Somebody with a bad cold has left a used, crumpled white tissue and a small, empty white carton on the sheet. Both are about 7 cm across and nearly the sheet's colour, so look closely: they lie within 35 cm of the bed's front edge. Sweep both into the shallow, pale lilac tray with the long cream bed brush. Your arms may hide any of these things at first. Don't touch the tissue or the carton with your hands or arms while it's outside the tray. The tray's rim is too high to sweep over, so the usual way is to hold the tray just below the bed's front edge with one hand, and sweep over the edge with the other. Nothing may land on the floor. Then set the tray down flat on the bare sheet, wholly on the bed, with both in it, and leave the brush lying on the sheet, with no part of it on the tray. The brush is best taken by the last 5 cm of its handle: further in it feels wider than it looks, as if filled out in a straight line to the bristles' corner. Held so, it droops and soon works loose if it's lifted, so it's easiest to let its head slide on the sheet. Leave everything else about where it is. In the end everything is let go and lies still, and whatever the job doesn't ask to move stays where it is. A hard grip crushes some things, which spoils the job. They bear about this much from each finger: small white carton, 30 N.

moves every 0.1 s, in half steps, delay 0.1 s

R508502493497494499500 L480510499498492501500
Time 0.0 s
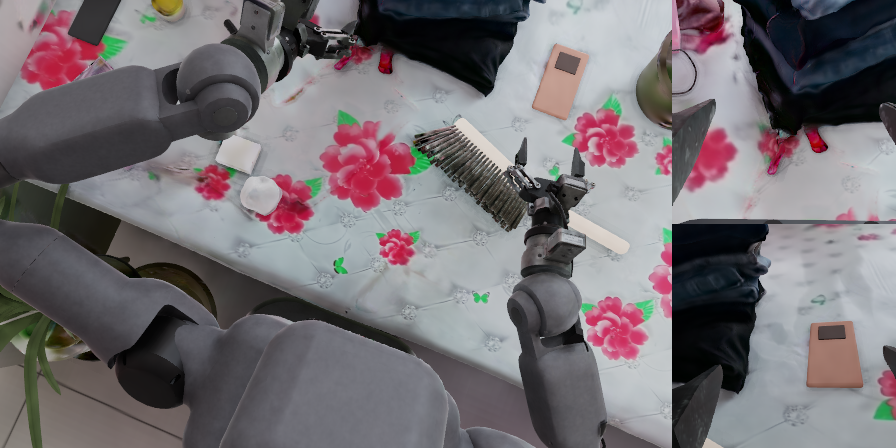C580 R595727334519527594598502479089e604736180 L500690374542558570587498450089e382648295

R514506486495486498500 L461520498496484500500
R531508479492482495500e570394453 L449526496496480500494
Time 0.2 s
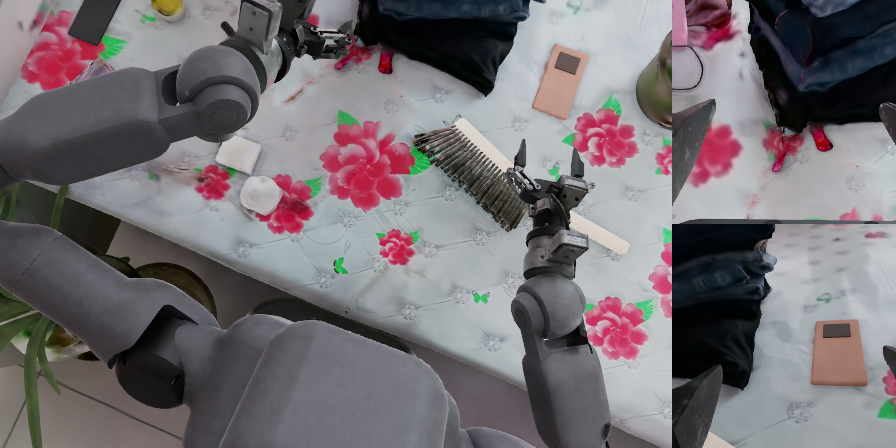C580 R595727334515528595599502484089e606733178 L497691374539558571589498454089e381649294

R537512475488480492500e577368450 L442528495496478500494
R543514472487480488500 L441532493496478500492
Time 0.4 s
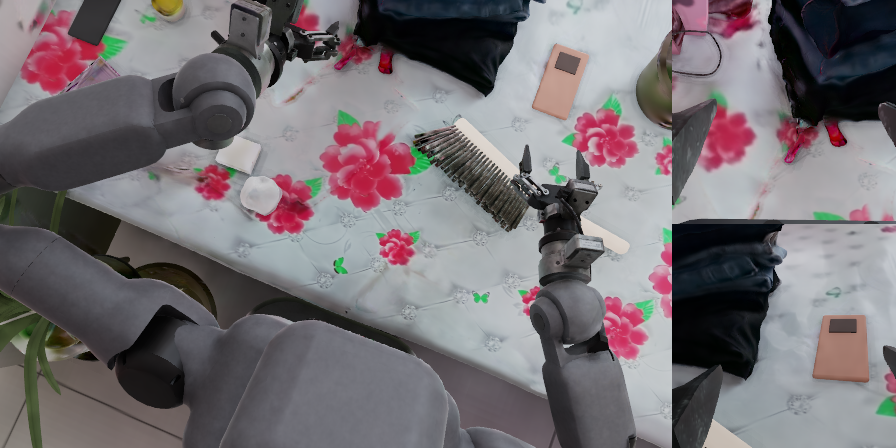C580 R597728332508530595600501491089e612723173 L491693374533559574592497461086e380650293

R538514472488480492500 L442532495496478500495
R540514471489480494500e526406466 L441532493494478500494
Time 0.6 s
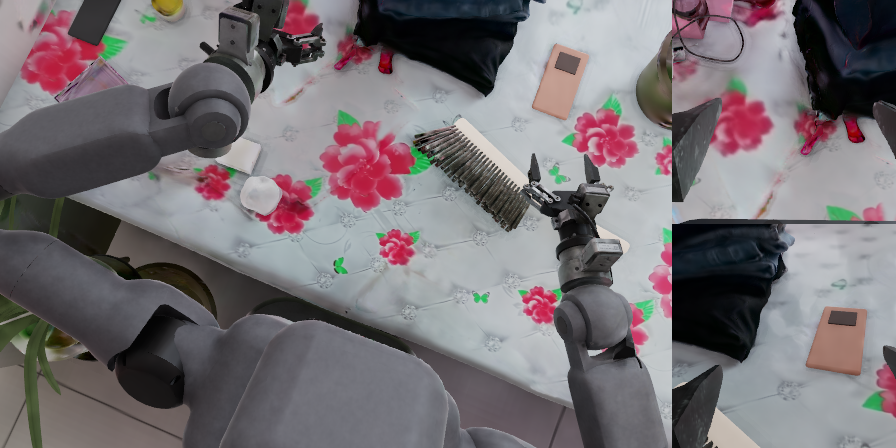C580 R599729329501534594600497500089e617712169 L485697374527560575595496469082e378653291

R541514473489480494500e520418473 L441530493494478500500
R541516473488480492495 L442530495496478500493
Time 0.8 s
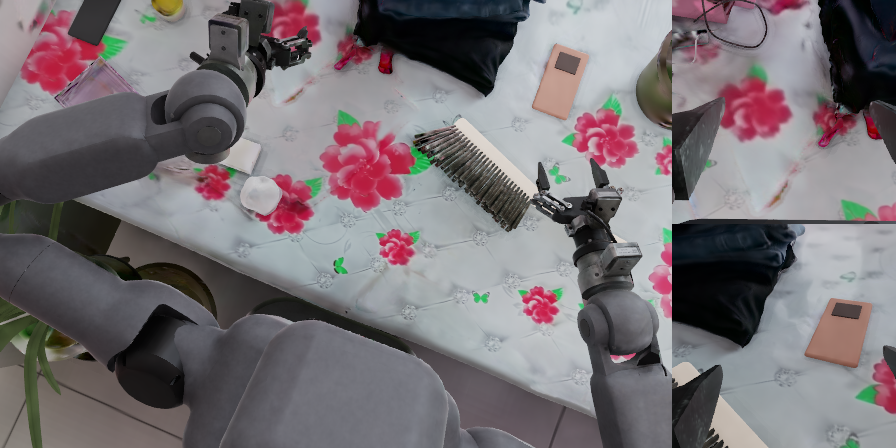C580 R602730326494537593600496509089e620704166 L479700374520562576597496477079e376655290

R541512473488480492495 L442532495496478500495
R541512473489480494495 L442532495494476500493
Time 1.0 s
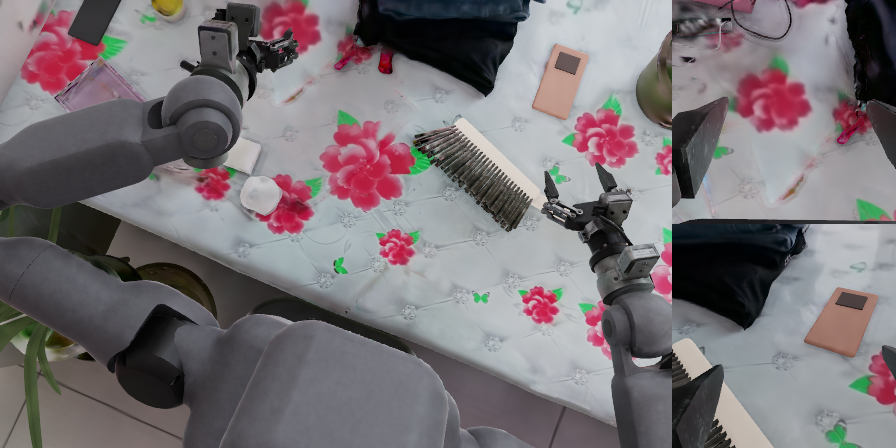C580 R605731323487541590598494518087e620699164 L472702373514563577599495486075e375657289

R542510475491480493500 L441534493493476498495
R542510475491480493500 L440534494493478498494
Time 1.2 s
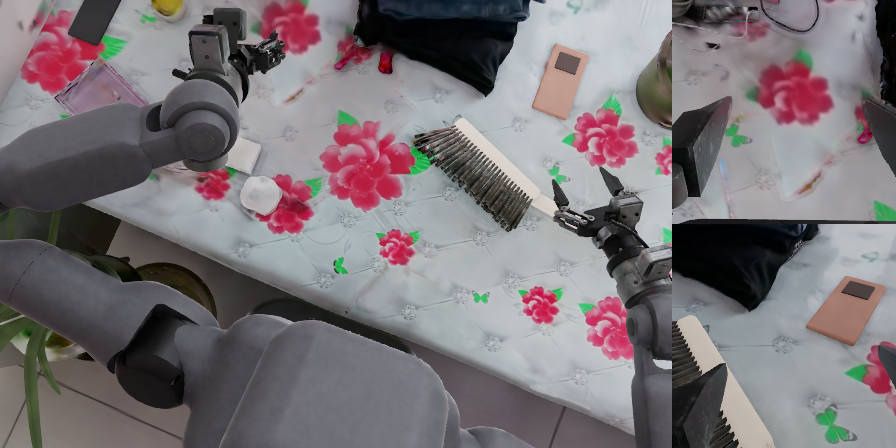C580 R607732321480545587596492526084e621696163 L466705373507564576600495495072e374658288

R540508476489480494500e514462509 L440534494494478500500
R541508478489480494500e518460512 L440532495496476500494e493504488
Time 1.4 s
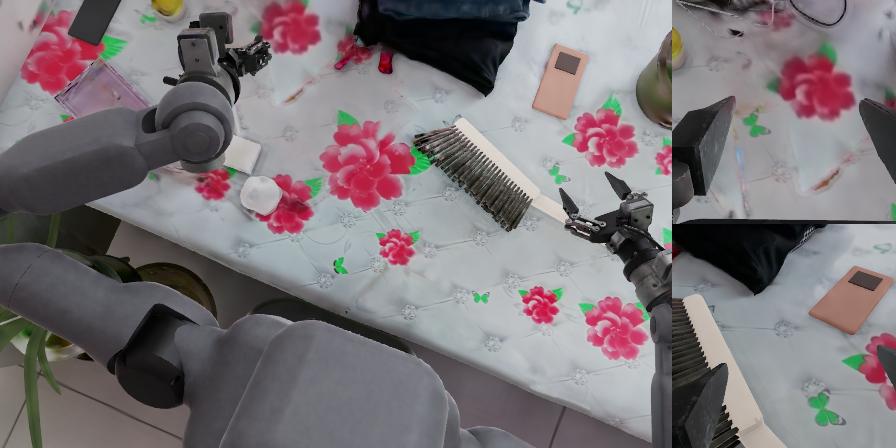C580 R610733318474549583593492535083e622694164 L460708372501566575600494503069e373660286

R540510476491480493500 L440534495496476500495e493504488
R540512476491480493500 L438530496494476500493
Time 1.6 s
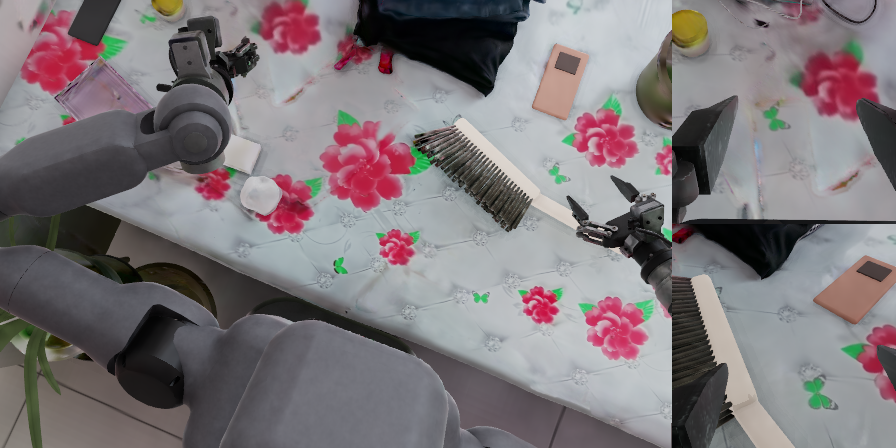C580 R613734316469551580591491541083e623691165 L455711372497567574599494510067e372661285

R538510477489480494500 L440530495494478500495
R538508477489478494495 L438530496496476500494
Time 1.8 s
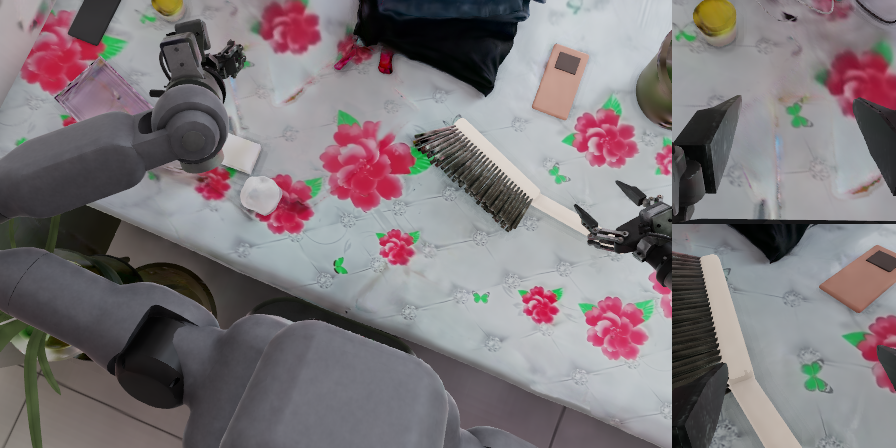C580 R616735312463556574586491550083e625687167 L447715371489569572598495520062e371662284

R538510477491478493495 L438534494494476500500
R540514476489480494495 L438534496494476500494
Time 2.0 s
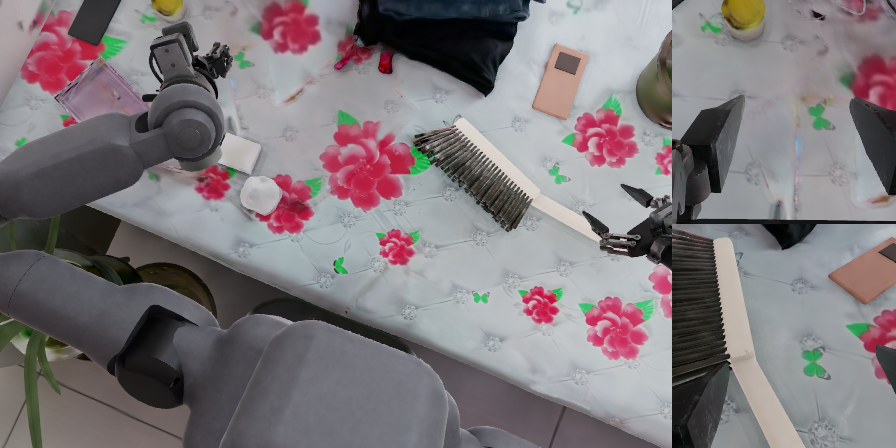C580 R618735311458558570582491556082e627683170 L443717371484569570596495527060e371664283

R537516473487480494500 L437532497496476500495
R535514475489478494500 L438532494494476500493
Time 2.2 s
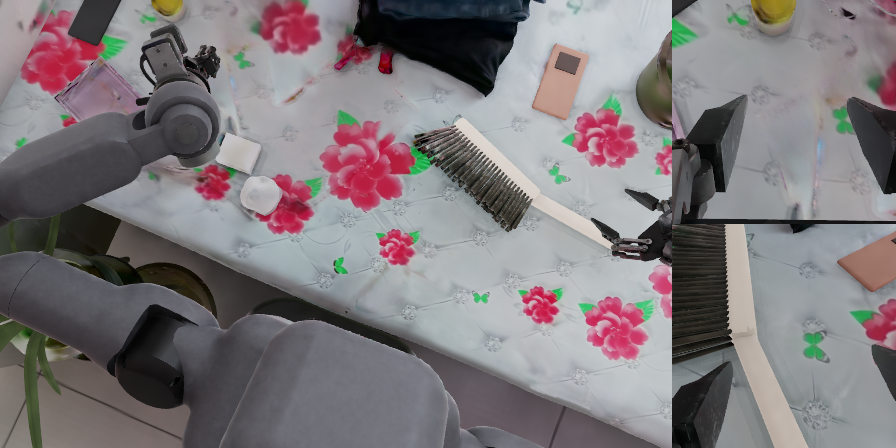C580 R622737307453562563576491565078e629677174 L435721371477571567593495537056e370666282

R535514475489478494500 L438534494494476500495e498486490
R537516473486480492500 L437528497496476500494
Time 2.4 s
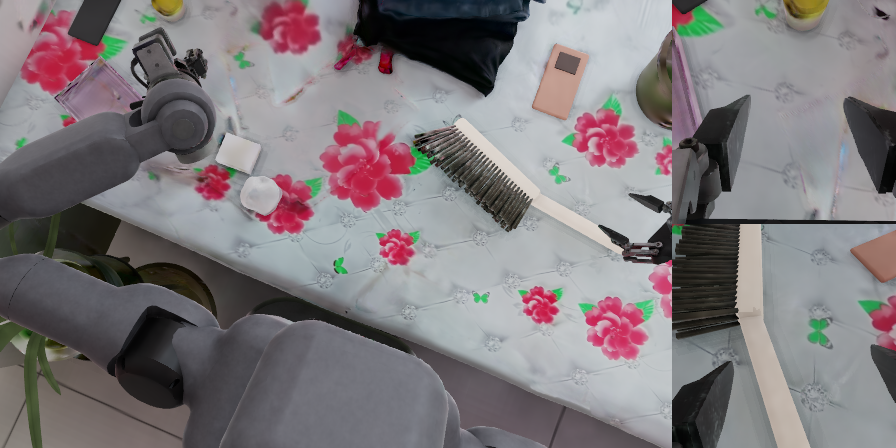C580 R625737305449565557569492572078e631671179 L429724370471572563589496545052e369666281

R537516473486480492500 L437530497496476500495
R535514474489478494500 L437528497494476500493
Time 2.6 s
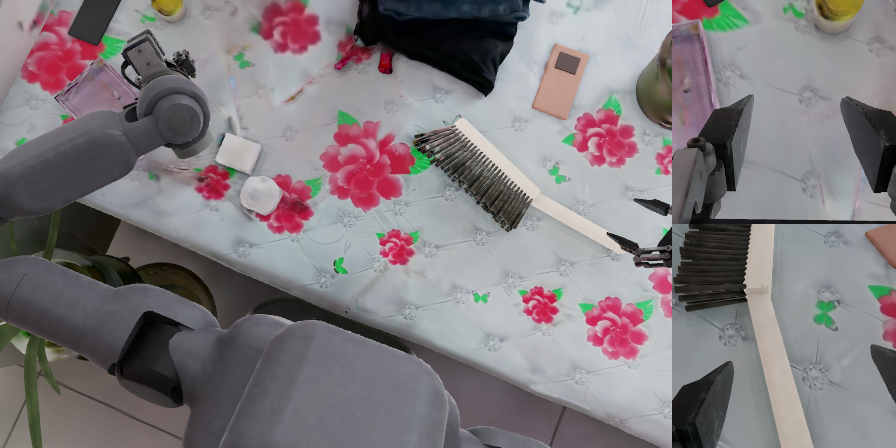C580 R628738302446568549563493577078e632665184 L422727370467573559585497552049e369664280

R533514474489480494500 L438528496494476500495
R524512484492490497500 L459516499498484501500
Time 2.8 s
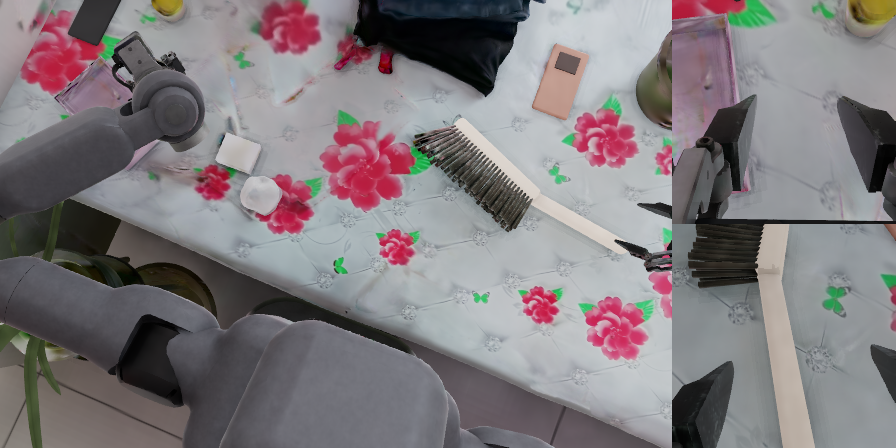C580 R630739300444570544557494582078e632662188 L418730369463574556582498558046e369663279

R519510488492490497495 L467516498498488501500
R518510485492488497495 L467516498496488501500e506464500
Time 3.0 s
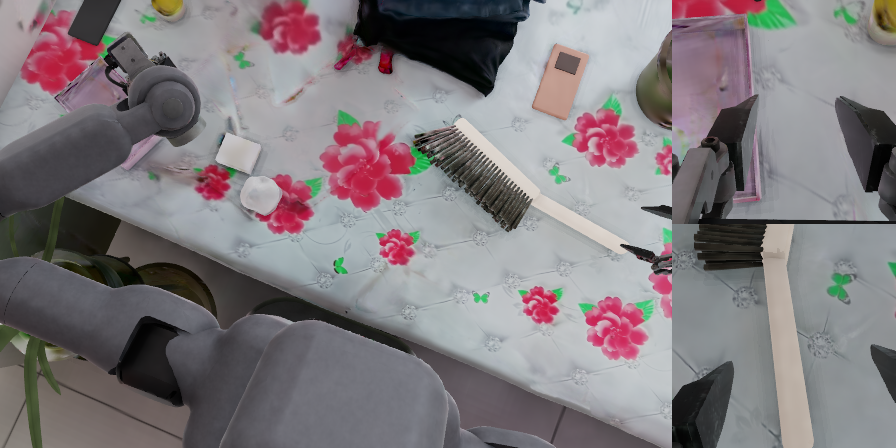C580 R633740298443573538552496585077e633659193 L413732369459575552577498563044e369661279

R517506489494490496500 L465514499496488500500e509454501
R515504490495492498500 L470508499498490501500
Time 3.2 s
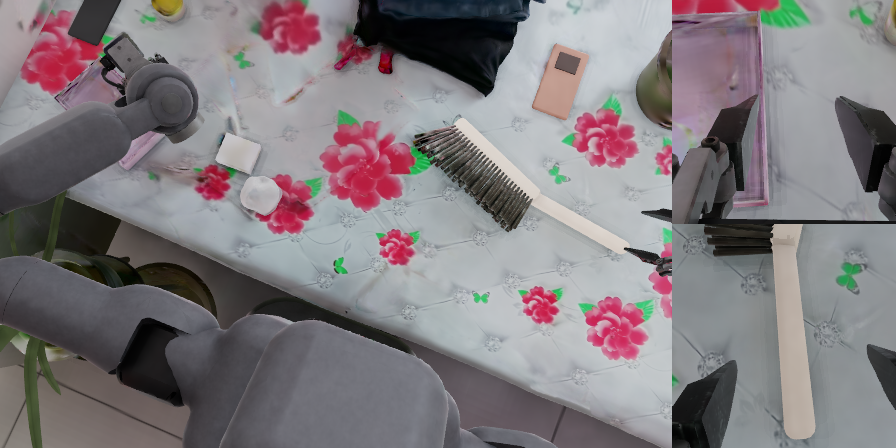C580 R634741296443574534549498587074e633657197 L410734369457576549575499567044e370658279

R509502494e496478523 L480506499500492500500
R507502497499496498500e497478520 L487506499500494500494e512460504
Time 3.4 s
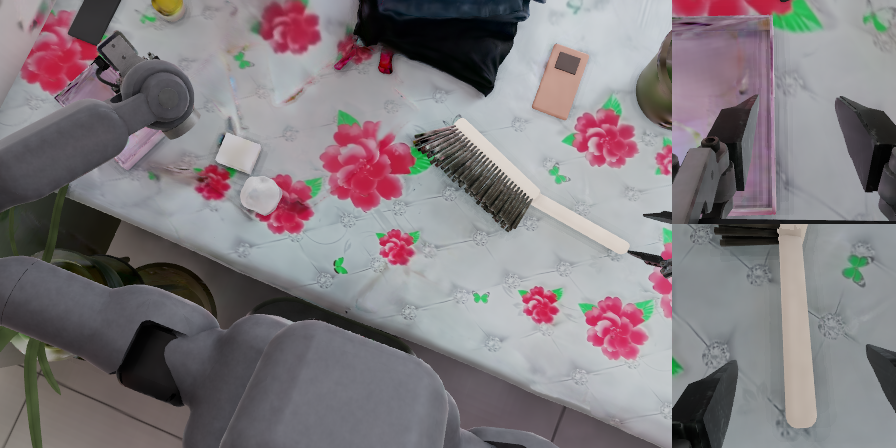C580 R635741295442575532546499589073e633656198 L407734369456576548573499569044e370656279

R510504492 L484508498498494501494e517446504
R509502494497496499500 L480506499499494503500
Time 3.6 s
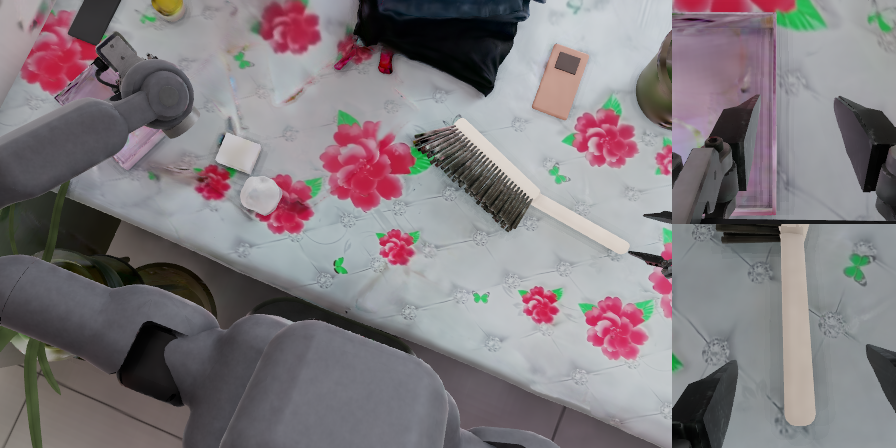C580 R636742295442575531545499589073e633654201 L407735368456576547571499570042e371653279

R507502495 L482508498498494501500
R507502495497496499500 L484508498498494501500e512470504
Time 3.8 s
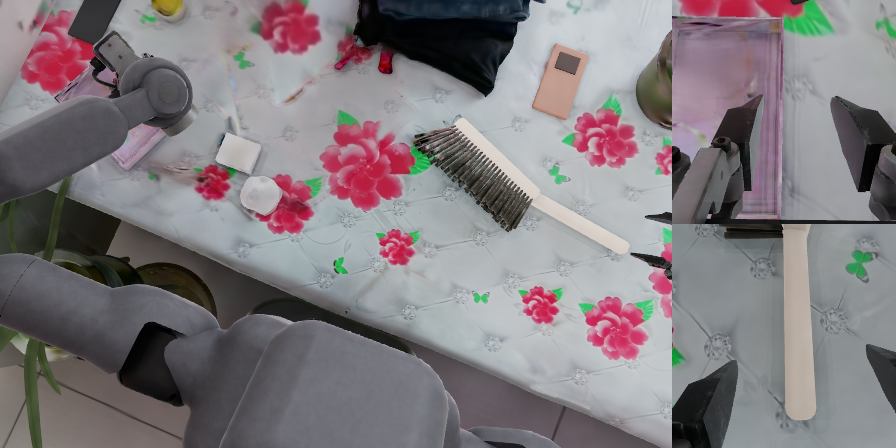C580 R637742294442576529544499590073e632654202 L404735368454576545570500572039e373649280

R505500496e497484519 L485508500e517462504
Re498486516 L489504500
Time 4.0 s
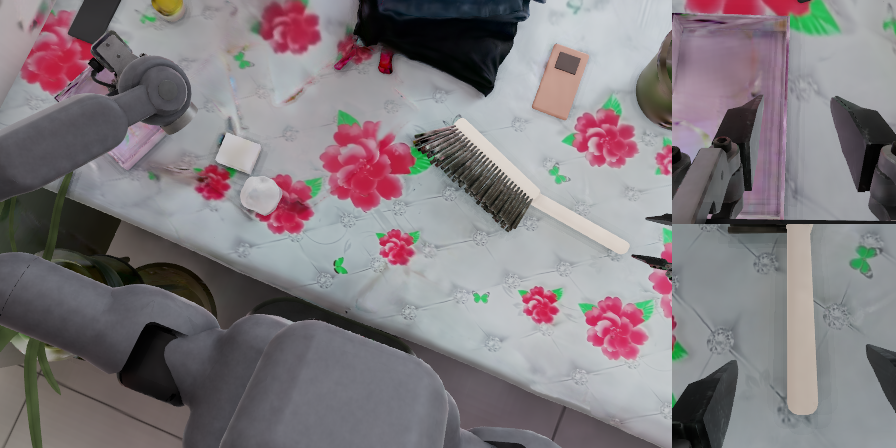C580 R637742294441576528542500591073e632653203 L403736368453576544569500573039e374647280

R505502496 L495504498
hold
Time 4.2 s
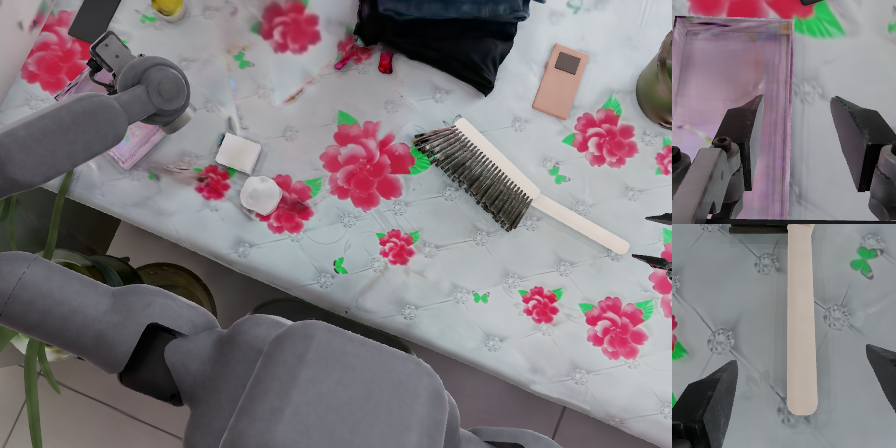C580 R637742294441576527542500591073e632652204 L402737368452576544568500573039e374645280

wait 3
R498516501 L493516503
R494532502 L490534506
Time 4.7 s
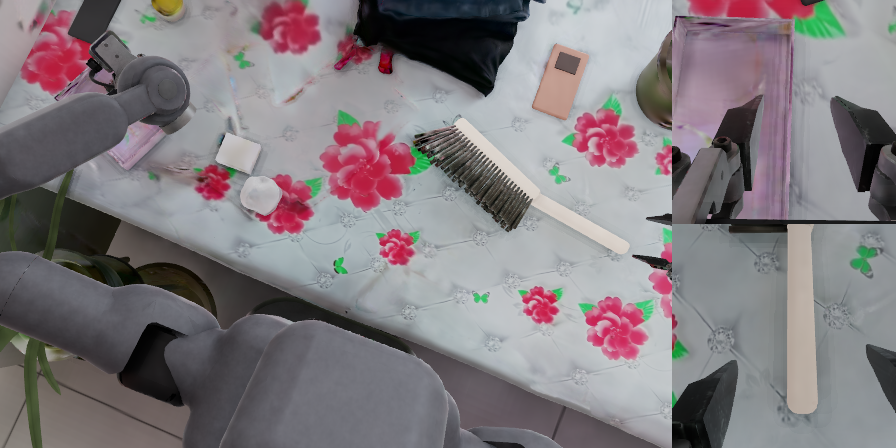C580 R637742294442576528542499591073e632652204 L402737369453576544568500573039e374645280

R489546500 L483550507
R487554499 L481556507
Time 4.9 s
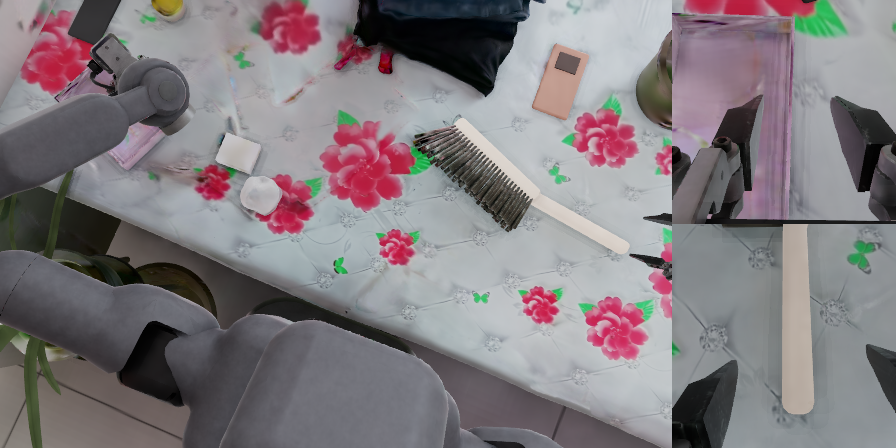C580 R637746294442576528543499590073e632652205 L401741369453576544568500573039e374646281

R484558498496500501500e501502525 L481558507497500499500
R484558498e499504526 L481558507
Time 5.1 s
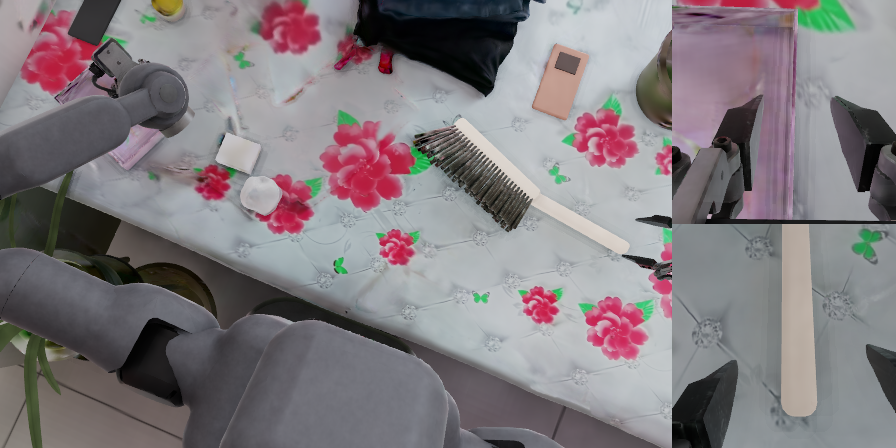C580 R636751295442576529543499590073e632653207 L399747370453576544568500573039e374648282

R488558496 L486556508e505516517
R489556498 L490558506
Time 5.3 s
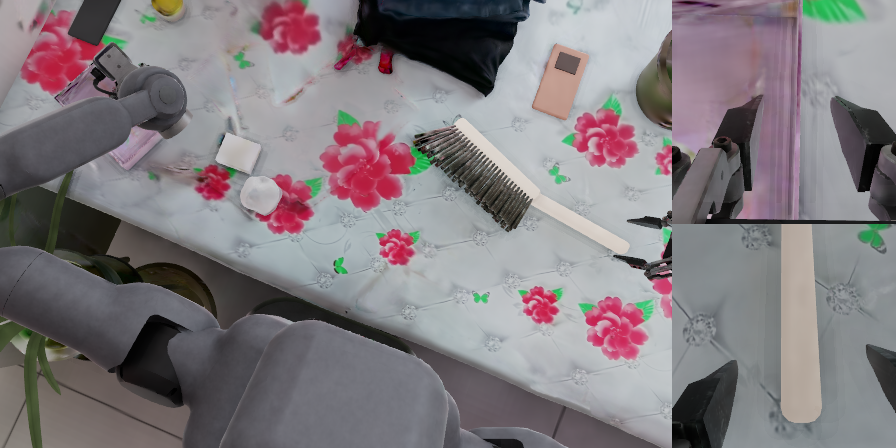C580 R635757295442576528543500590073e633654210 L398752371453577544568500573039e374651284

R492548501 L493554503
R494542500 L493548503
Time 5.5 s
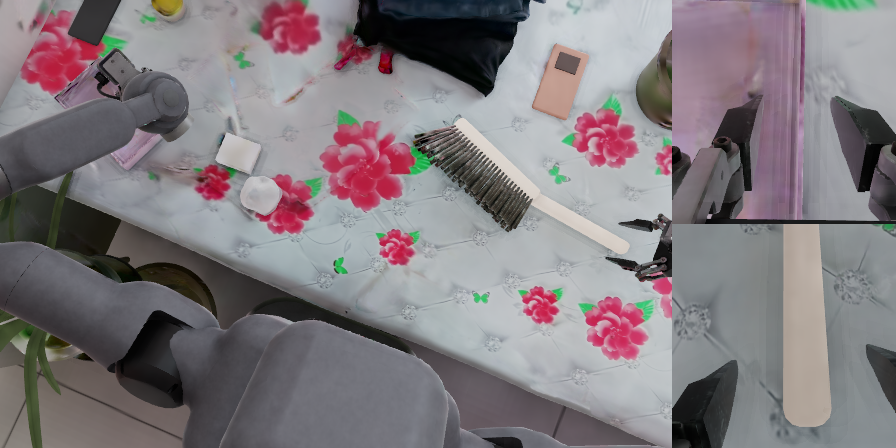C580 R634762295442576527543500590073e633655212 L397758372453577544568500573039e375652287

R496532500 L496536501
R497522499 L498524501
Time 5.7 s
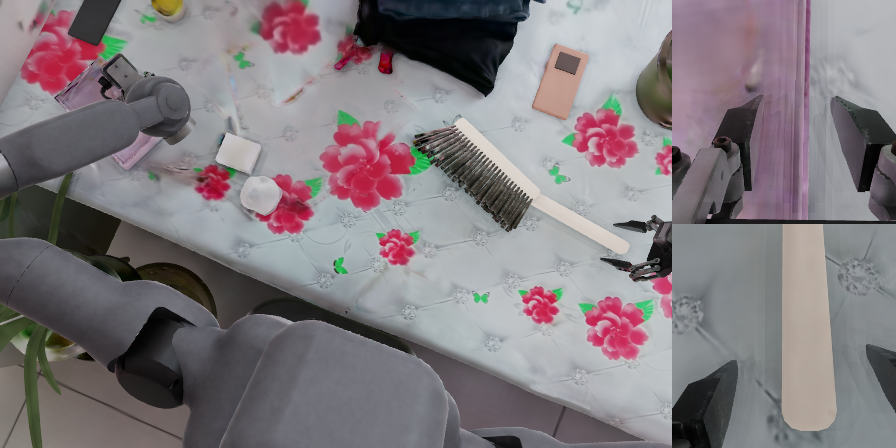C580 R634766295442577527543500590073e633657214 L396763372453577543568500573039e376653289

R499510503500500500460 L501510502500502500462e496514500
R499502503500500500460 L501502502500502500462e493512494
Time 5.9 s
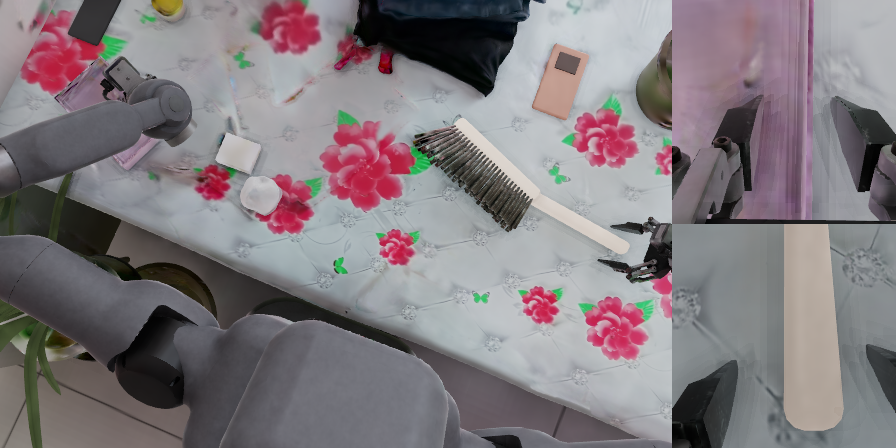C580 R634768294442577527543501590068e633657215 L396765372453577544569500573033e376654290

R499498503502500499460 L500500500500500500474
R499498503502500499460 L500498500500500500493
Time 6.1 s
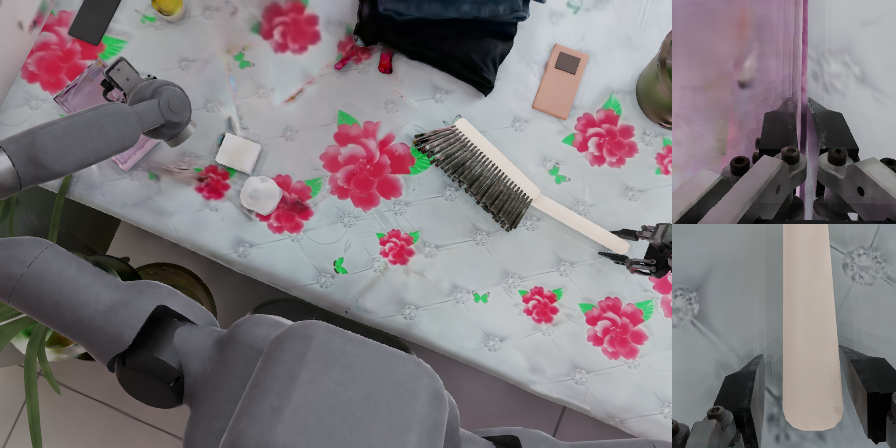C580 R634768294442577527543501590041e633657215 L396765372453577544569500573005e376655289

R498500501500500500462
R497500499500500500462
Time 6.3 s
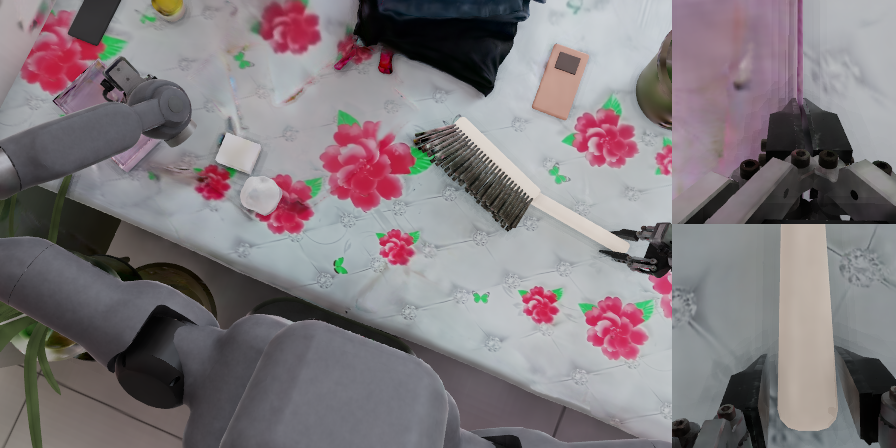C580 R634768295442577527543500590039e633657215 L396765372453577544569500573003e376655289

R498500501500500500462
L500486500
L500470500
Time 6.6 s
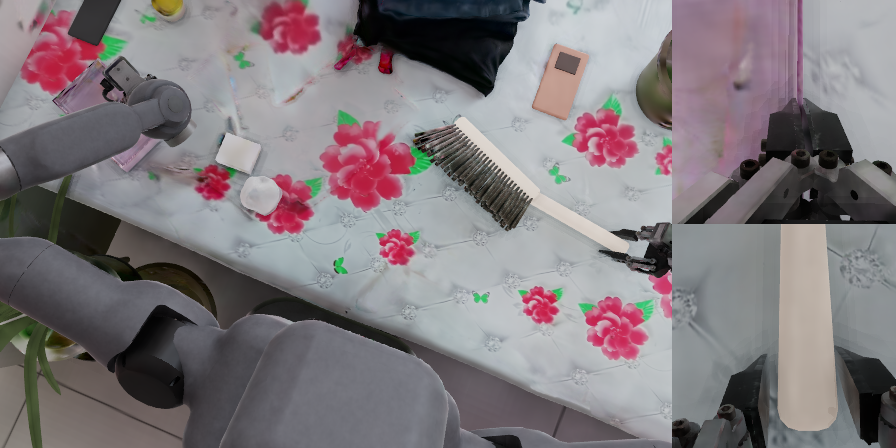C580 R634768295442577527543500590039e633657215 L396765372453577544569500573003e376655289

L503456501
Re503510490 L503454501
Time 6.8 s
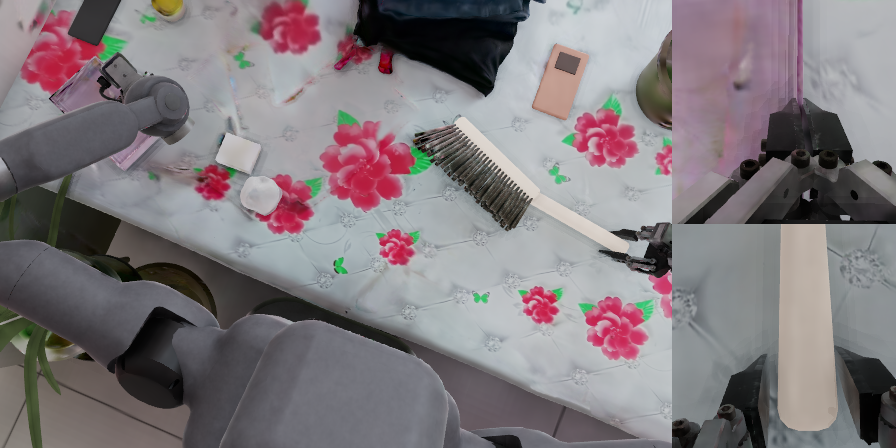C580 R634768295442577527543500590039e633657215 L396761372453577543569501573003e375655287

Re504512488 L503458503
L503472501
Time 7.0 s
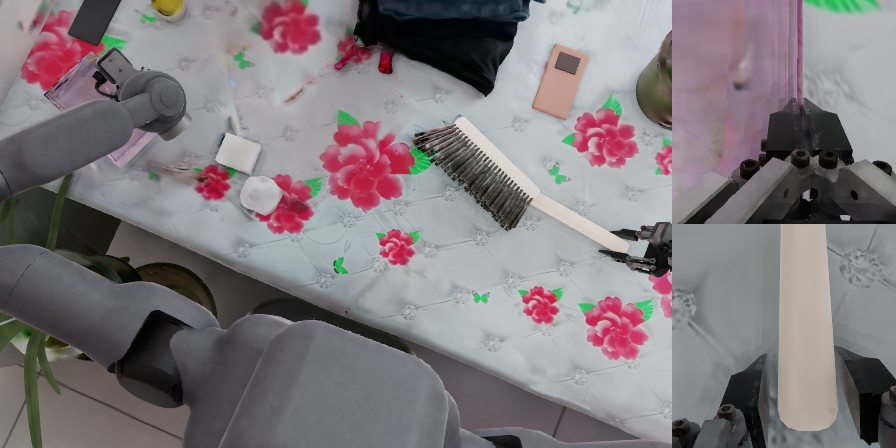C580 R634768295442577527543500590039e633658214 L396756372453577544569501573003e374654285

L502478499
L501480497e502482495
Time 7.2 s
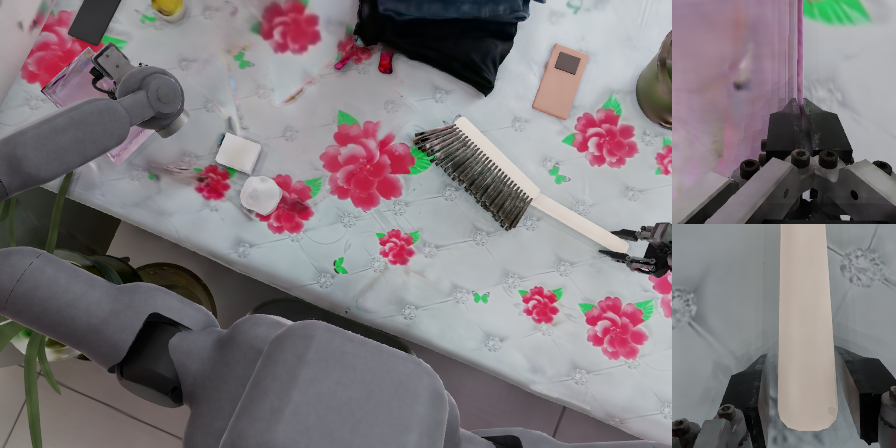C580 R634768295442577527543500590039e633658214 L396753373453577544569500573003e373653283

L502480499e505478496
L501482502
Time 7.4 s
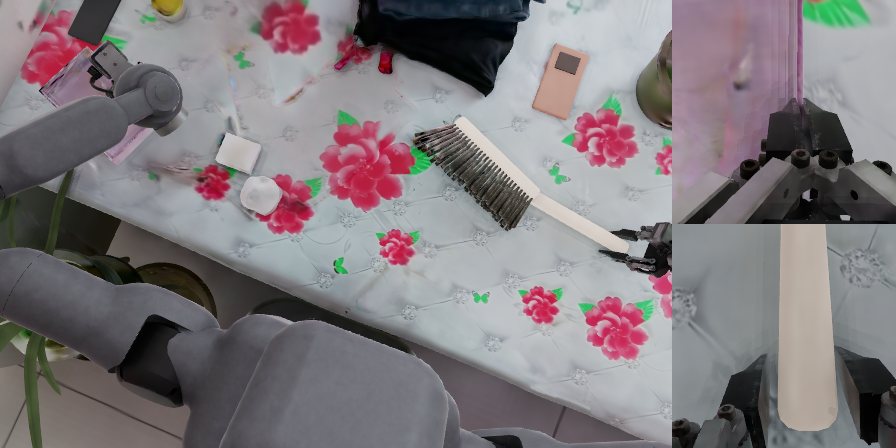C580 R634768295442577527543500590039e633658214 L396751372453577543569501573003e373652283

L502486499
L502486499
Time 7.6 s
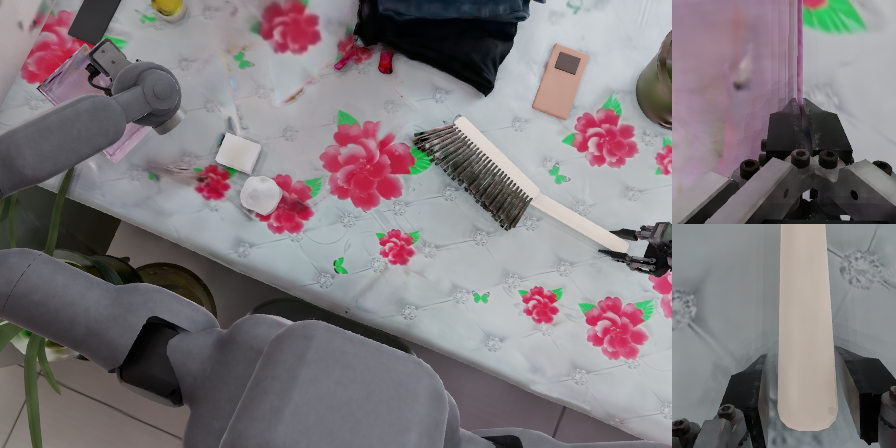C580 R634768295442577527543500590039e633659213 L396750372453577544569500573003e373651282

L502486499
L500490500
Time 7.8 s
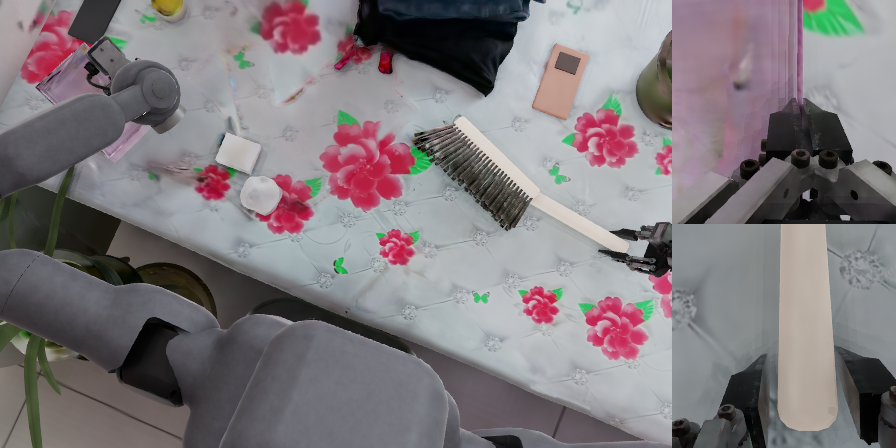C580 R634768295442577527543500590039e633659213 L396749372453577544569500573003e373650282

L500494500
L501498497
